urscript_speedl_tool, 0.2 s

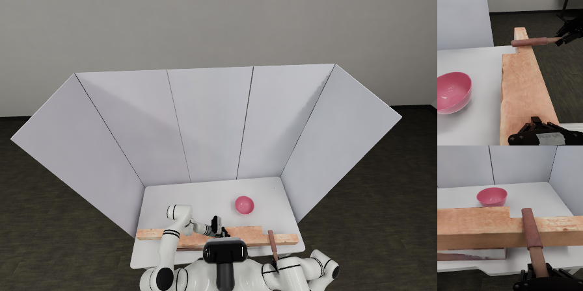R 351 1260 202, -2 72 69, 100 0 4, 24. L 70 1264 334, 71 70 2, 3 0 -100, 0. Camera 1421, 0 75 66, 100 -1 0

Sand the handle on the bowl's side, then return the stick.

speedl(in_tool([-0.004, -0.061, 0.002, 0.00, 0.00, 0.00]), a=5) # right
rq_move(255) # right
speedl(in_tool([-0.002, 0.000, -0.002, 0.00, 0.00, 0.00]), a=5) # left
rq_move(255) # left
